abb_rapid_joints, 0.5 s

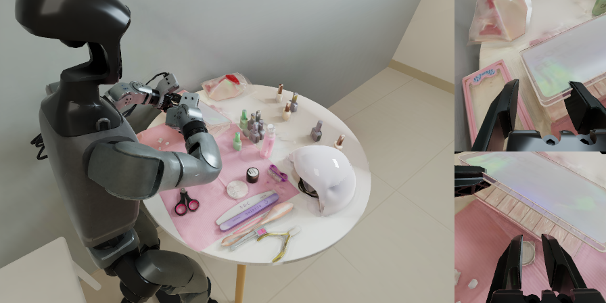R joints -70 -3 54 12 81 48 -48, 278 127 43, 50 43 -75, 63 -77 -2, 20. L joints -8 36 15 -20 -15 47 -24, 313 239 46, 82 -18 -55, -29 -95 -13, 45. Camera -37 -431 626, 42 52 -74, 78 -63 0
T_ROB_R: MoveAbsJ [-69.8,-2.7,54.3,11.8,81.4,47.6,-48.3], vmax, fine, tool0;
T_ROB_R: g_MoveTo 19.6;
T_ROB_L: MoveAbsJ [-8.3,35.8,14.9,-20.4,-15.3,46.7,-24.4], vmax, fine, tool0;
T_ROB_L: g_MoveTo 44.8;

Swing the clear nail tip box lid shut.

T_ROB_R: MoveAbsJ [-72.4,-4.4,56.0,11.8,83.8,45.7,-50.5], vmax, fine, tool0;
T_ROB_R: g_MoveTo 19.8;
T_ROB_L: MoveAbsJ [-3.0,31.9,17.4,-29.1,-16.0,53.0,-19.9], vmax, fine, tool0;
T_ROB_L: g_MoveTo 45.1;
